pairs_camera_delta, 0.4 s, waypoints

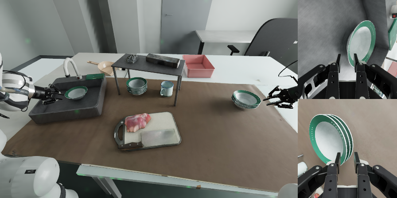R 702 16 755, -32 33 89, 50 85 -14, 29. L -601 -16 870, 38 16 91, 36 -93 1, 30. Camera 623, -2 -76 -65

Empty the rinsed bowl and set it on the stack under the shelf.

R: position x=+0 y=+0 z=+0 rotation rx=-0.1 ry=+0.1 rz=+0.1 grip=+1 | L: position x=-1 y=+0 z=+4 rotation rx=+0.4 ry=+0.1 rz=+0.0 grip=-1
